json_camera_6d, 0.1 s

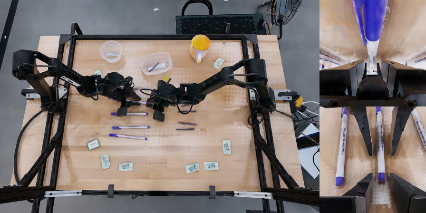R -49 -17 1017, -76 11 64, 13 -94 31, 20. L -99 -23 1019, 77 28 57, 12 -95 30, 23. Camera 972, -1 -31 -95
{"right": {"position": [-0.049, -0.017, 1.017], "rotation": [-0.637, -0.312, -0.705, 0.125, -0.944, 0.305], "gripper": 0.020}, "left": {"position": [-0.099, -0.023, 1.019], "rotation": [-0.625, 0.165, 0.763, 0.118, -0.946, 0.301], "gripper": 0.023}}

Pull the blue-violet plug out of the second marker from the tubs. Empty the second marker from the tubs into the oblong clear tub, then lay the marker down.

{"right": {"position": [-0.049, -0.017, 1.017], "rotation": [-0.636, -0.313, -0.706, 0.125, -0.944, 0.305], "gripper": 0.021}, "left": {"position": [-0.100, -0.022, 1.021], "rotation": [-0.636, 0.167, 0.753, 0.117, -0.944, 0.308], "gripper": 0.024}}
